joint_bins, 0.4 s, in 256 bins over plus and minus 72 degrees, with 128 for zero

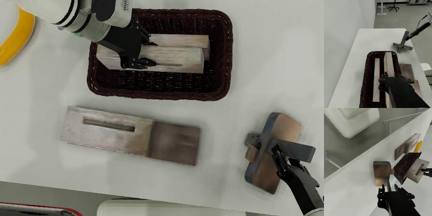R joints -47 81 -118 -107 146 16 -249, 199 -301 98, 75 25 -61, 30 70 65, 42. L joints -75 -104 118 44 -86 -72 54, 386 -48 165, -3 -46 -89, -100 6 0, 28. Camera 134 -200 850, 21 17 -96, 3 -98 -17

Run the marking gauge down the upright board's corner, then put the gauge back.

130 132 128 131 127 128 127 180 127 130 127 130 127 126 126 0
